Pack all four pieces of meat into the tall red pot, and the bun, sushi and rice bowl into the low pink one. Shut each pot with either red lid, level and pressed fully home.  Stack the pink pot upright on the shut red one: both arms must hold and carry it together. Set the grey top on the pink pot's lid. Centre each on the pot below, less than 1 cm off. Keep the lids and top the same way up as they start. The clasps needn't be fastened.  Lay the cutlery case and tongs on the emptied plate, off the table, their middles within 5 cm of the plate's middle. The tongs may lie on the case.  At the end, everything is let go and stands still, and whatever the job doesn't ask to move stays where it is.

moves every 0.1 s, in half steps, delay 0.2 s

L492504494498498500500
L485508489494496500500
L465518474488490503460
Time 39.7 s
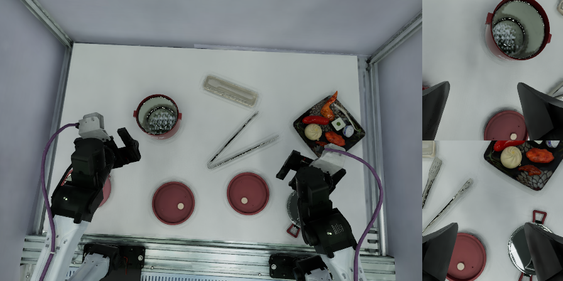C578 R564697278523562575594506466090 L434698292499568574597482518090

L446528459480486503460
L429534445476480505460
L425536438472478503460
L431532437474480503460
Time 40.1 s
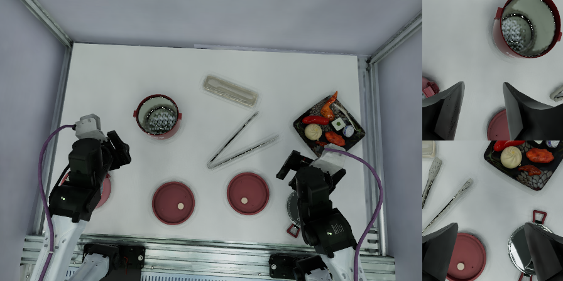C578 R564697278523562575594506466090 L430701290495571570596484524050

L431534435472480503466
L431538433472480501488
L435536435472480501500
L435536433472478499500
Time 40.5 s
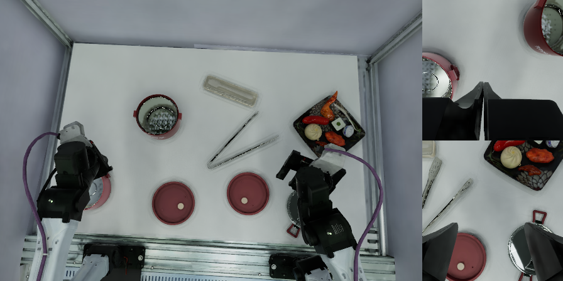C578 R564697278523562575594506466090 L418706283486579559592488538001

L435536433472478499500
L443534439474480499500
L445534439474480497500
L453532444474482495500
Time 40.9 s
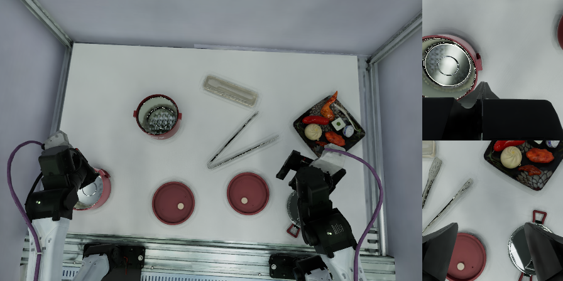C578 R564697278523562575594506466090 L407710275478585547585493552000

L455532448474484495500
L468530458478488495500
L476524463482492495500
L480518467486494495500
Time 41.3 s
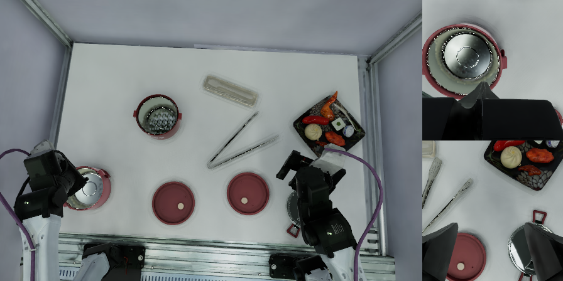C578 R564697278523562575594506466090 L399714268474590536578497562000

L482518469486494495500
L485518471486494497500
L489518473486496497500
L491514476488498497500
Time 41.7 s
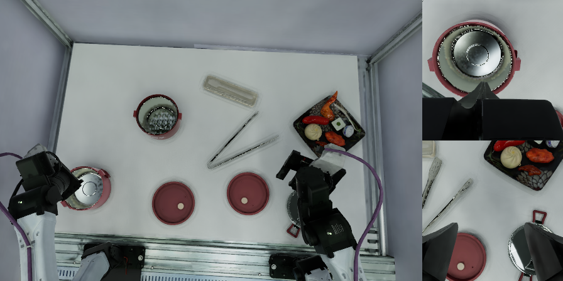C578 R564697278523562575594506466090 L395716265474592530574499567000

L491514474488498497500
L489514475488496497500
L491512476488496497500
L495512478490498496500
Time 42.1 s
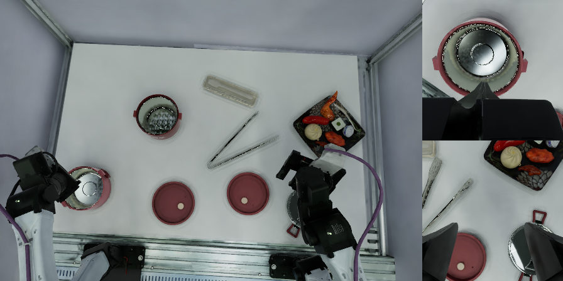C578 R564697278523562575594506466090 L393717264474593527572500569000

L499508482492500496500
L501506486494502498500
L501506486494502498500
L501506486494502498500
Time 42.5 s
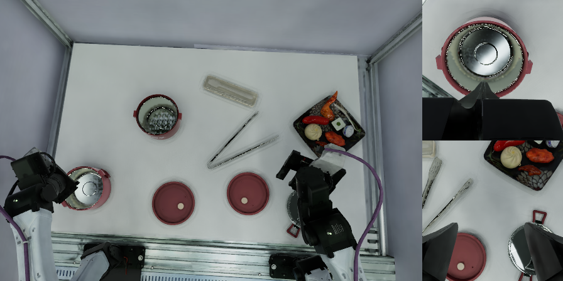C578 R564697278523562575594506466090 L392718263474593525571501571000

L501506486494502498500
L501506486492502498500
L501506486492502498500
L501506486494502498500
L501504488494502498500
L502504490
L502504490
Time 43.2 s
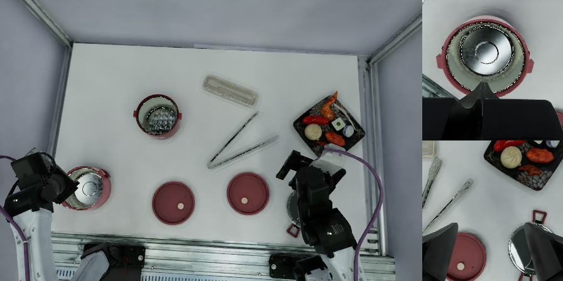C578 R564697278523563575594506466090 L392718262474594524571501570000

L502504490
L502504490
L502504490
L502502490
L502502492
L500502494
L500502496
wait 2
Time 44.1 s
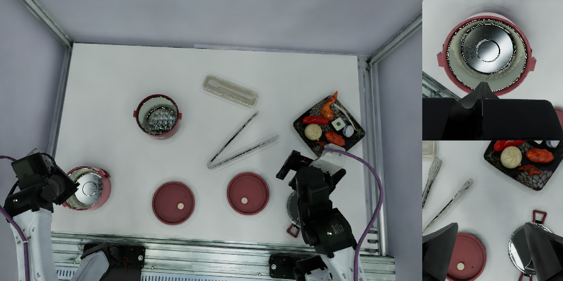C578 R564697278523563575594506466090 L392719261475594523571502570000

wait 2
L500508498
L500514498
L502530498
L502544502
L500560508
L499570514506502504500
L497574518508502504500
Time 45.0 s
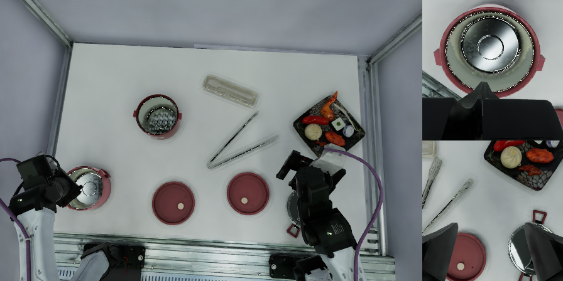C578 R564697277523563575594506466090 L394724259476595519572504570000

L495574524512502503500
L503562524514502505500
L511550523514502505500
L529528519514502507500
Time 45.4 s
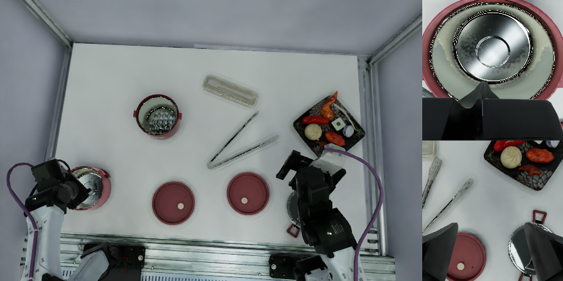C578 R564697277523563575594506466090 L395737256478596516572505570000

L545510514514500505500
L558498505512498505500
L560490497512494505500
L564490489510492504500
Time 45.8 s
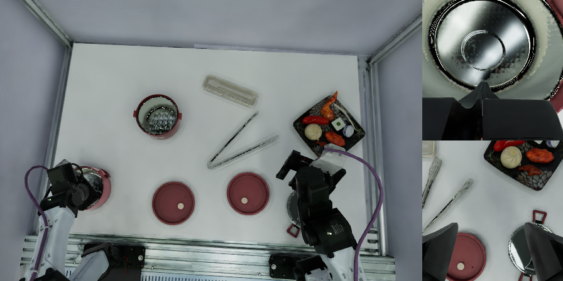C578 R564697277523563575594506466090 L400744255478596519574504567000

L567496477504490502500
L569498469500488500500
L568498467500488500500
L568500465500486502500
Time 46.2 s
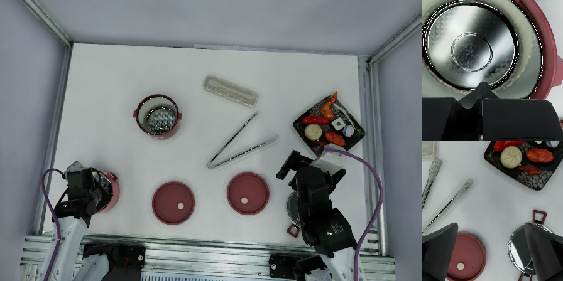C578 R564697277523563575594506466090 L410742255477594524576502565000

L566500463500486502500
L562500465500484502500
L552500467500484502500
L533498476500484502500
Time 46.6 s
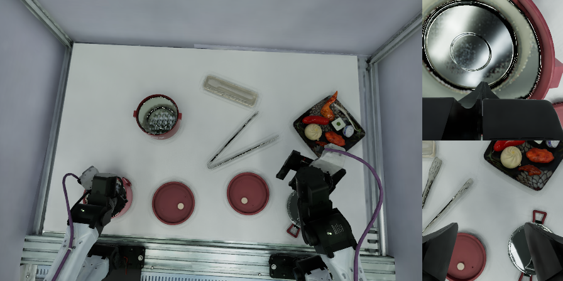C578 R564697277523563575594506466090 L422742251478594524577502564000

L521498481500484502500
L515498485502486504500
L506496494502490504500
L494496498502492504500
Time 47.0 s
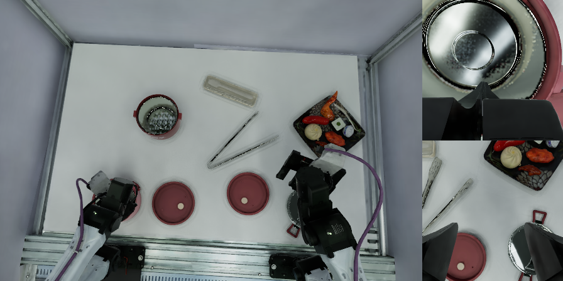C578 R564697277523563575594506466090 L428743247477595523574502567000

L480496505502492502500
L476496507502494502500
L476496509
L480496509
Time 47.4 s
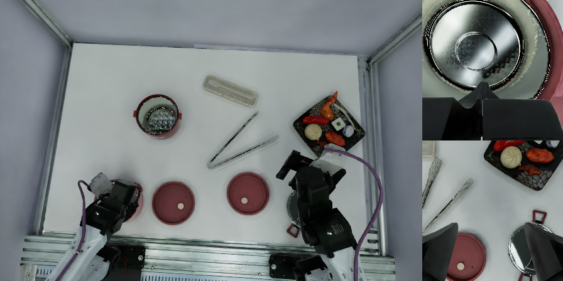C578 R564697277523563575594506466090 L428743247476595522572502569000

L484496509
L484496509
L490496508
L496496508
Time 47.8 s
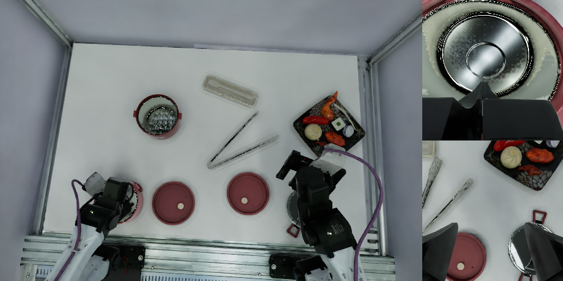C578 R564697277523563575594506466090 L425743247475595520571504570000

L500498508
L502498508
L502498506
L502498506
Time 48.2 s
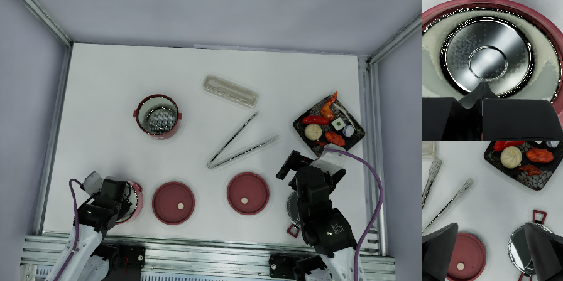C578 R564697277523563575594506466090 L424743247475595521572504570000

L502498506
L500498506
L500496506
L502496506
L502496506
L500496506
L500496506
R504506508498502500500 L500496506504500500514
R509512514496504500500 L500496506504500500505
R522526533492508500500 L502490506
R531538551488510503500 L500484506
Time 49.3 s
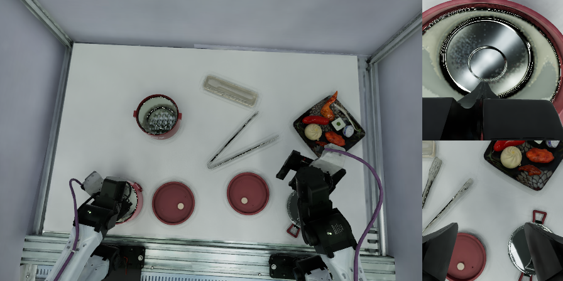C578 R564697278523563574594506466090 L424743247475595521572504569004

R537542568486512505500 L500474506
R536536580490510506500 L502462508504500500505
R530524587494508506500 L502452510504500500505
R530522589496508506500 L503438514506500500505
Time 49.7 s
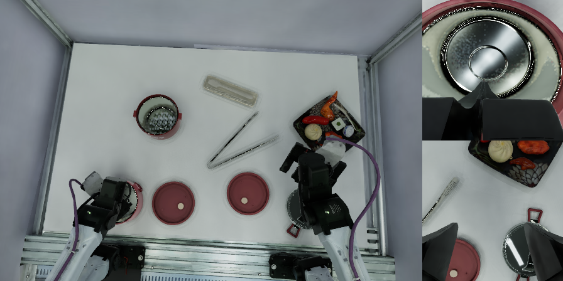C578 R570707282529571564591501459090 L424742247475595521572504569000

R532524589496508506500 L503432512506500500505
R534526588496508508500 L502428508504500500505
R525514567500504506500 L500444506504500500505
R525516567498502506500 L494444504504498500505
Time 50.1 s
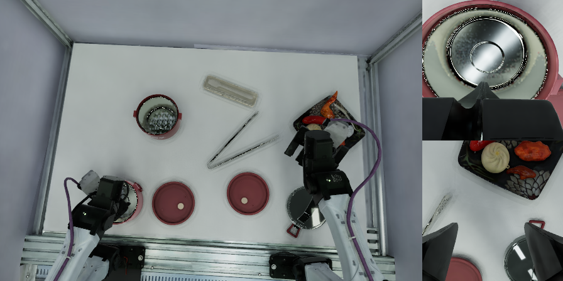C578 R576714292531577556588499453090 L424736248475594522572503569000

R525518569498502506500 L486440503504496500505
R532524583494504508500 L482428505506496500505
R538534576492506508500 L468418510510496500540
R535534566490504508500 L454416506510494500540
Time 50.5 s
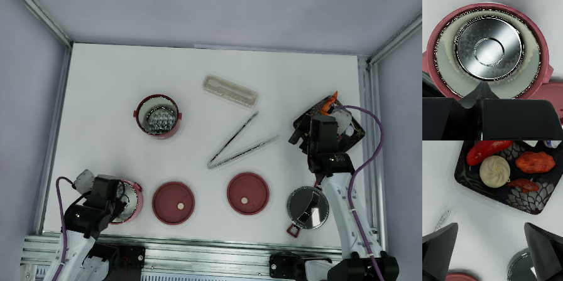C578 R580719301531580552587499450090 L423729248475594521571503570000

R524524547492502506500 L454426502508496500540
R516512533494500504500 L446428503510498502540
R509508522494500504500 L444430505512500503540
R509504520 L434426507514500503533
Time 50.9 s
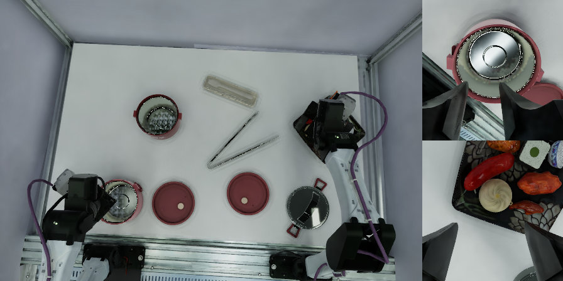C578 R585725311530583547585499447090 L416719249474594523566500575049

R507502516 L454440508512504503512
R506502510 L452440510514508507506
R504500504 L450440510514510509500
R502496506 L435426513519506511500
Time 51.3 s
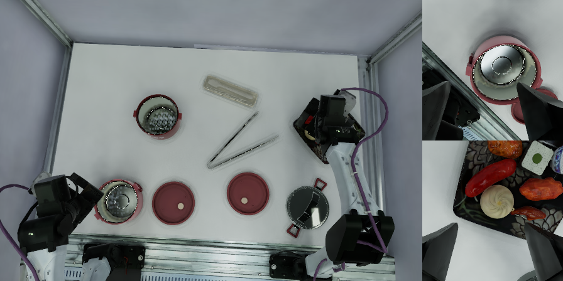C578 R586727313529584545584499446090 L406712249472592526563498578089

R502496506 L447434517517506511500
R504496506 L449432519517512513500
R504496506 L447434519515516515500
R504496508 L433422519517514519500
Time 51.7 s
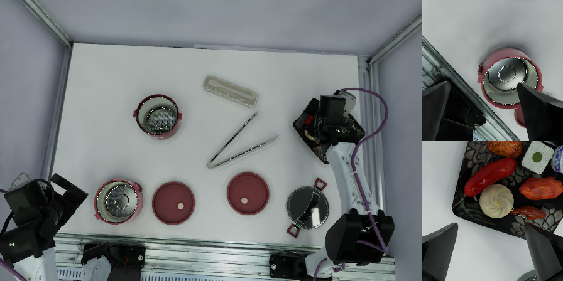C578 R586727313529585545585499447090 L398705249468590529562496579089

R504496506 L445432519515512517500
R502496508 L449432523515516519500
R502496508 L451434524515516519500
R504496508 L447430525515514521500
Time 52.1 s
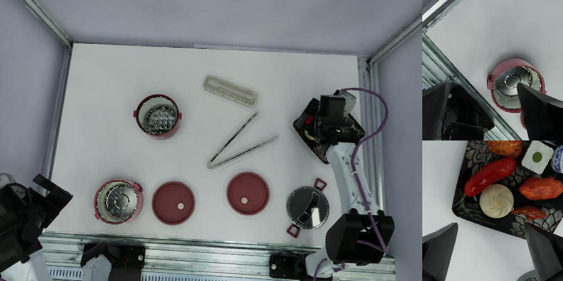C578 R586727313529585545585499447090 L389698249464587533564497577089

R504496506 L449430527517514521500
R504496506 L465442526515512519500
R504496506 L467450524515512517500
R502496506 L469454524515510517500
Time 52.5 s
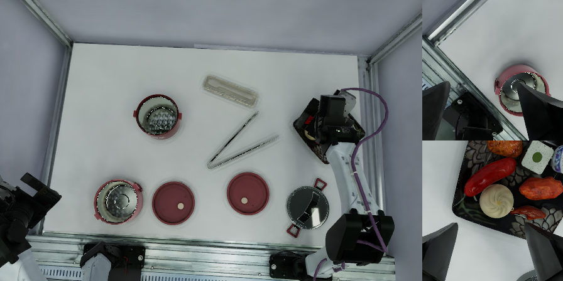C578 R586727313529585545585499447090 L383692249461585536567499574089

R502496508 L467452524515508517500
R502498506 L467452524515508517500
R502500506 L471452523515508515500
R502500504 L475456523515506513500
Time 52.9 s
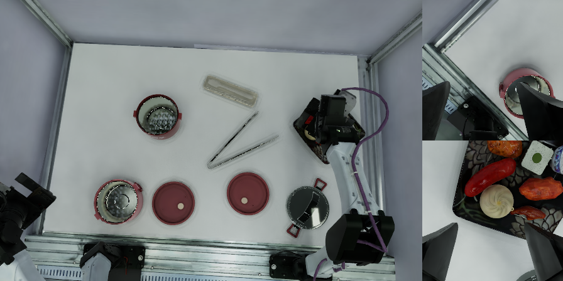C578 R586726313529584545585499447090 L380691250460583538570501572089

R502500504 L477462523515506513500
R502500504 L477468523515506513500
R502500504 L479472521515504513500
R502500504 L483476521515504511500
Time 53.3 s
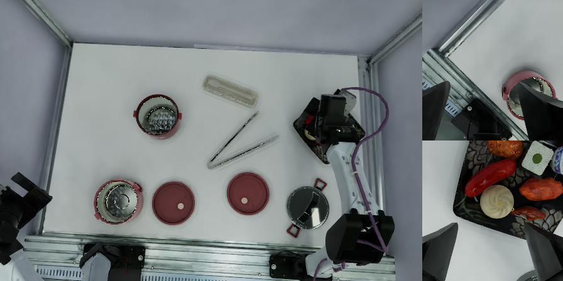C578 R586726313529584545585499447090 L378689250459582539571502570089

R502500504 L487478521512502509500
L491480518512502509500
L493482516510502508500
L493482514510502508500
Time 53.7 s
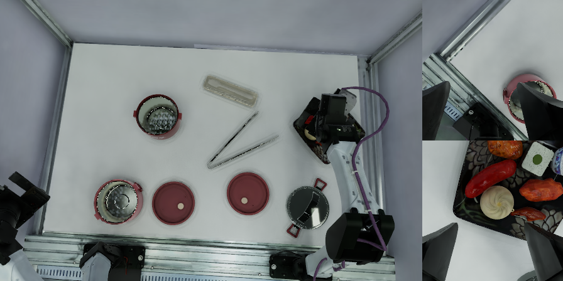C578 R587726314529585545585500447090 L377688251457581541572503570089

L493484514510502508500
L493484514510502508500
L493484514510502508500
L495484512510502508500
L495482512510502508500
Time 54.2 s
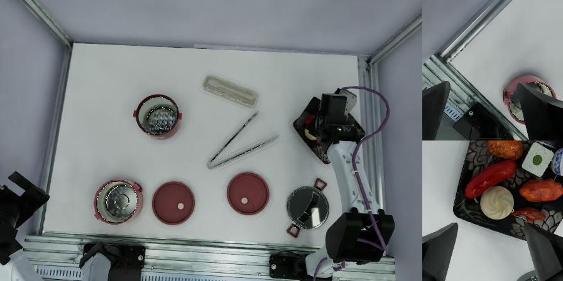C578 R587726314529585545585500447090 L377688251457580541572503570089

L495484512508502506500
L496486510506502504500
L496488510506502504500
L496488510506502504500
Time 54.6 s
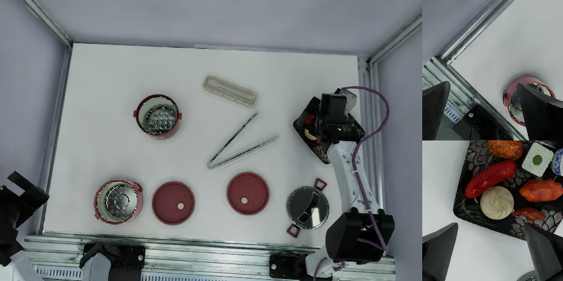C578 R587726314529585545585500447090 L376688251456579543572502569089

L496488510506500504500
L496488510506500504500
L496488510506500504500
L494488510506500504500
L494488510506500504500
L496488510506500504500
L496490508506500504500
L496490508
L498490508
L498490508
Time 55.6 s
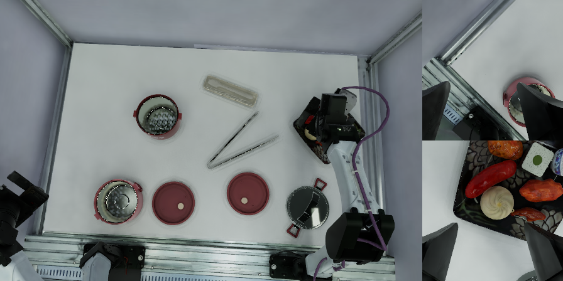C578 R587726314529585545585500447090 L376687252456579543572502569089

L498492506
L498490506
L498490506
L498492506
L498492506
L498492506
L498492506
L498492506
L500492506
L500494504
L500496504
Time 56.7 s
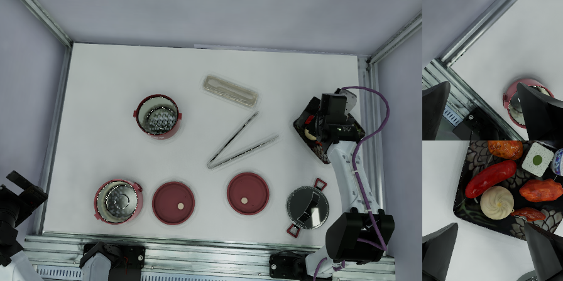C578 R587726314529585545585500447090 L376687252455578544572502569089

hold
hold
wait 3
R502504500502496500489
R504506502504492498489
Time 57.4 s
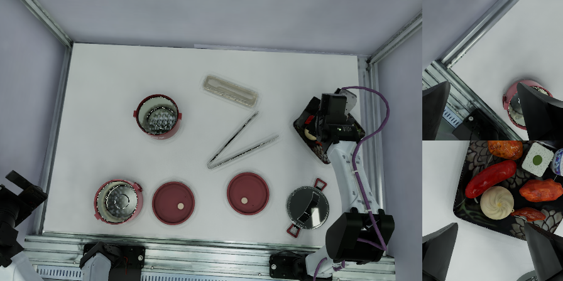C578 R587726314529585545585500447090 L376686252455577545572502569089

R508516504510480496492
R510528506516472493500
R510538506522464491500
R511526515530460491500
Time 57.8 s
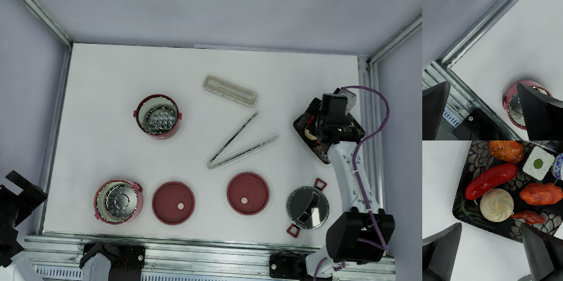C578 R587729314527585546587499451080 L376686252455577545572502569089

R507510528534466490500
R504500536534472492500
R500494534530480495500
R497496526524486497500
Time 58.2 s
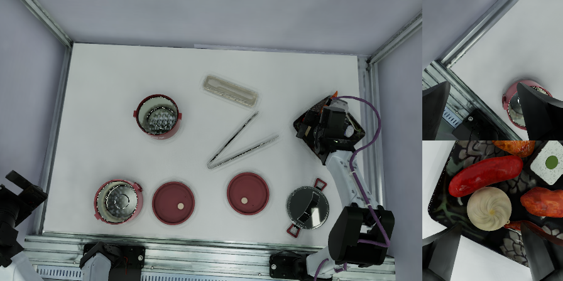C578 R589739311522583552593498464080 L376686253455577545572502569089

R499500518518492497500
R499504512514496497500
R498510508510498500500
R498516504508498500500
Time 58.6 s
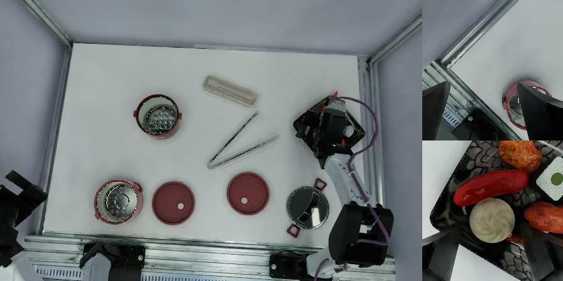C578 R590741314520578559595499470080 L376686253455577545572502569089

R498522500
R496528498
R496526496
R496520496
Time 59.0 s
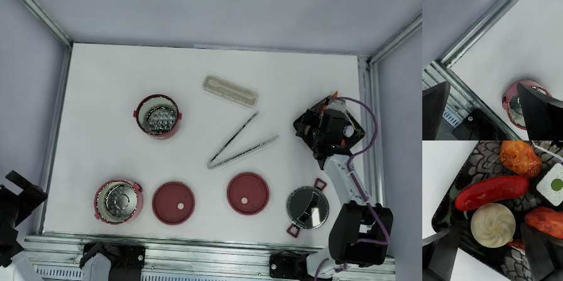C578 R590741315520576562595499470080 L376686253455577545572502569089

R498512496
R496510496
R496512496
R496512494
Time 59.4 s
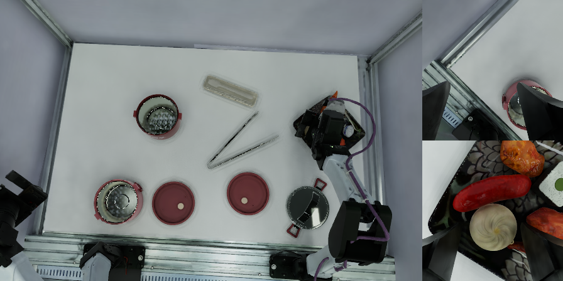C578 R590743315520576562595499470080 L376686253455577545572502569089

R496512494
R496512494
R498512494
R496512494
R496512494
R496512494
R496512494
R496512494
R496510494
R496508494
R496508492
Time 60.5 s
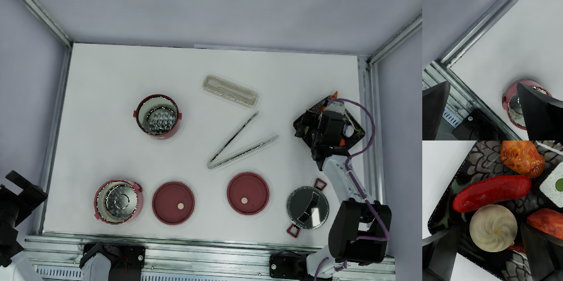C578 R590743316520575563595499470080 L376686253455577545572502569089

R498506492
R498506492
R498506492
R496506490
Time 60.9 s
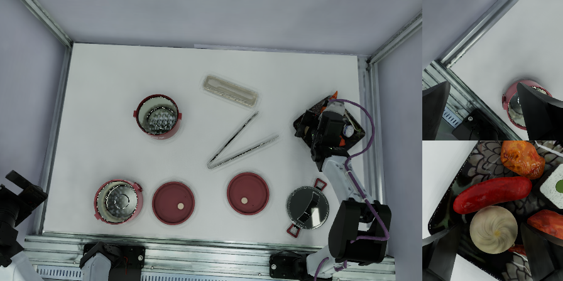C578 R590743316520574564595500470080 L376686253455577545572502569089

R496506490
R498506492
R498506492
R498506492496500502490
R498506492496500502490
R498506492496500500493
R498504492
R500504492
R500504492
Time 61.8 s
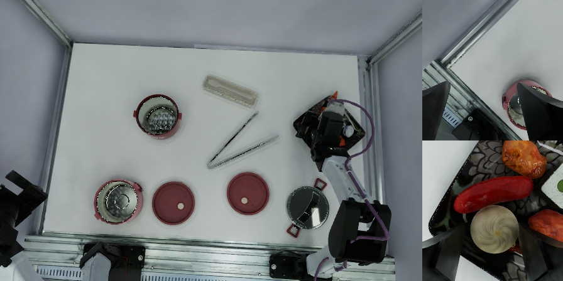C578 R590743316520574564596500471070 L376686253455577545572502569089

R502510492
R500516492
R502516492
R502514492
R502514490
R500514490
R500514490494500500460
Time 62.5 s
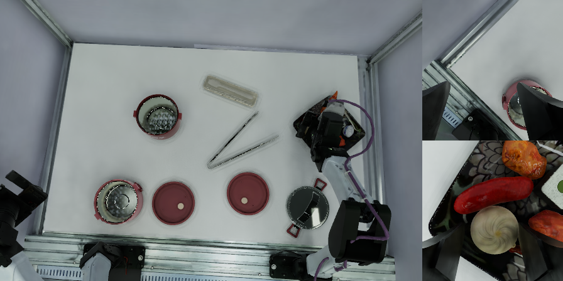C578 R590743316520574564596500471070 L376686253455577545572502569089

R500514490494500500460
R500512492494500500460
R500510492496500500460
R500510494496500500460
